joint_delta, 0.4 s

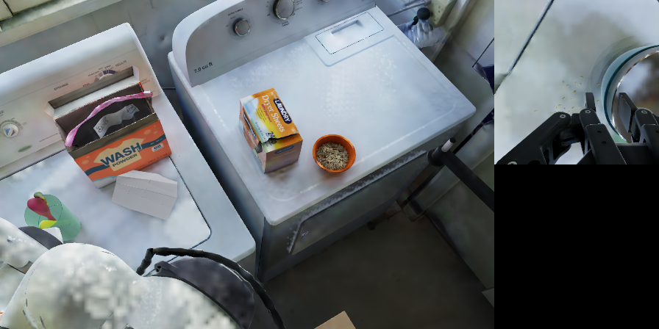R joints 6 20 23 -122 -11 146 91, 523 298 78, 7 8 -99, 81 58 10, 29. Camera 134 -20 1041, 39 -21 -90, -47 -88 0

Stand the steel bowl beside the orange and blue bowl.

R513504488500479514523471
